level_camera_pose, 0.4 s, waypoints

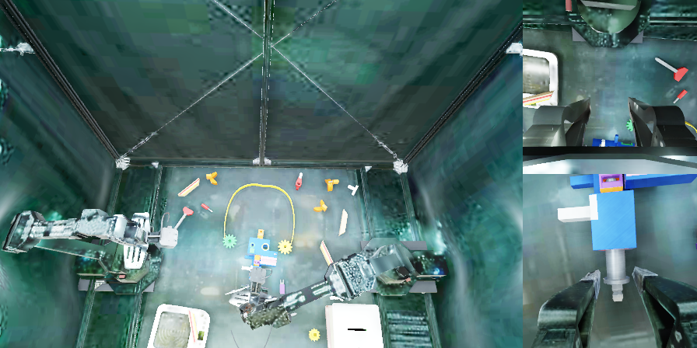R -6 1187 138, 1 87 50, 99 8 -15, 29. L -314 955 229, 8 100 1, -1 -1 100, 40. Camera 1231, 2 90 44, 100 -2 0
R498797284501587550599508485029 L421739307508600501499499600040

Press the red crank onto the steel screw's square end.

R498787285500586551598509485030 L421739307508600501499499600041
